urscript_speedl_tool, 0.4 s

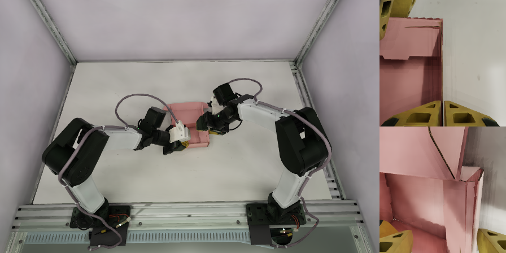R 60 797 429, -52 85 6, 85 52 5, 49. L -16 811 373, 80 60 6, 8 -1 -100, 1. Camera 852, 0 87 49, 100 0 0

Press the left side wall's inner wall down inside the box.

speedl(in_tool([0.000, 0.001, 0.001, -0.01, -0.01, 0.00]), a=5) # right
rq_move(118) # right
speedl(in_tool([0.000, 0.000, 0.000, 0.00, 0.00, 0.00]), a=5) # left
rq_move(255) # left
